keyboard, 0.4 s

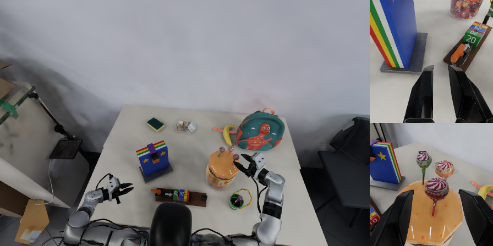R 260 736 412, -62 26 74, 77 1 64, 48. L -238 903 349, 82 36 45, 49 -3 -87, 15. Camera 1030, 2 77 64, 100 -3 0

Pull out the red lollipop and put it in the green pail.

R> a7 f3 w10
